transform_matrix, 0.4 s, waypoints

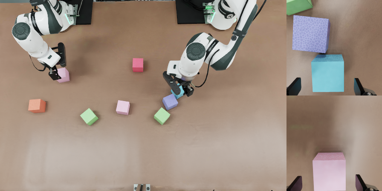R 379 -454 80, 0 -1 -100, 98 21 0, 89. L 481 215 80, 0 0 -100, -87 -50 0, 89. Camera 860 28 1034, -33 -1 -94, 0 100 -1
right matrix: -0.206 0.979 0.000 0.379 0.979 0.206 -0.008 -0.454 -0.008 -0.001 -1.000 0.080; gripper: 0.089
left matrix: 0.501 -0.865 -0.002 0.481 -0.865 -0.501 -0.004 0.215 0.002 0.004 -1.000 0.080; gripper: 0.089

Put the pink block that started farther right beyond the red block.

right matrix: -0.208 0.978 0.002 0.379 0.978 0.208 -0.008 -0.454 -0.008 0.000 -1.000 0.079
left matrix: 0.499 -0.866 -0.002 0.486 -0.866 -0.499 -0.003 0.212 0.001 0.003 -1.000 0.049
